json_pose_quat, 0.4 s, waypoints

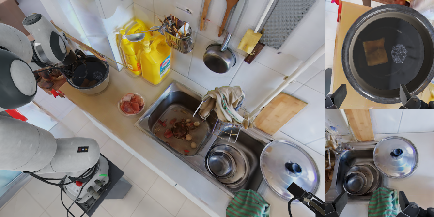R 346 -375 389, 47 0 -88, -3 -100 -2, 88. L 327 673 193, 13 3 -99, 98 15 14, 89. Camera 98 -40 958, 36 27 -89, 59 -81 0
{"right": {"position": [0.346, -0.375, 0.389], "rotation": [0.007, -0.970, 0.019, -0.243], "gripper": 0.088}, "left": {"position": [0.327, 0.673, 0.193], "rotation": [0.043, 0.648, 0.759, 0.053], "gripper": 0.089}}

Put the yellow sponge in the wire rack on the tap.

{"right": {"gripper": 0.089}, "left": {"position": [0.329, 0.710, 0.171], "rotation": [0.037, 0.568, 0.821, 0.032]}}
